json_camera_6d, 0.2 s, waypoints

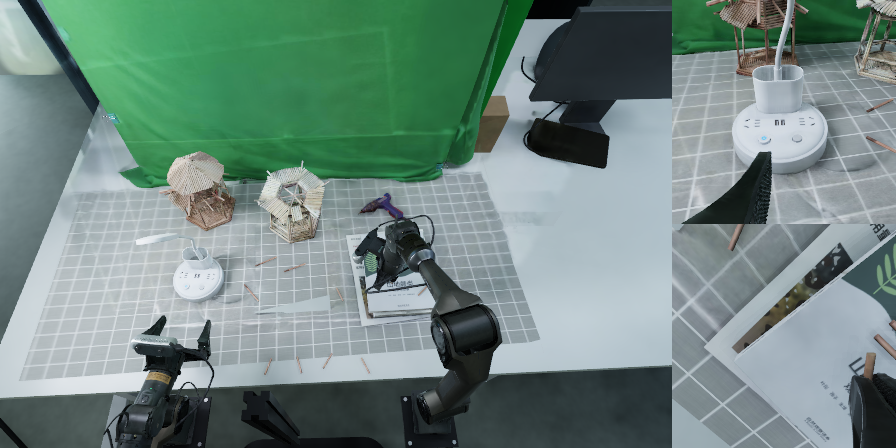R 133 141 1011, -3 52 85, 57 -69 44, 3. L -351 233 892, 8 -65 75, 100 10 -2, 100. Camera 1025, 2 -54 -84
{"right": {"position": [0.133, 0.141, 1.011], "rotation": [-0.820, -0.504, 0.273, 0.572, -0.692, 0.441], "gripper": 0.003}, "left": {"position": [-0.351, 0.233, 0.892], "rotation": [0.059, -0.751, -0.658, 0.995, 0.097, -0.020], "gripper": 0.100}}

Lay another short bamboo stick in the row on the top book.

{"right": {"position": [0.137, 0.102, 1.029], "rotation": [-0.982, -0.177, 0.072, 0.189, -0.847, 0.497], "gripper": 0.000}, "left": {"position": [-0.351, 0.233, 0.892], "rotation": [0.059, -0.750, -0.658, 0.995, 0.097, -0.021], "gripper": 0.100}}
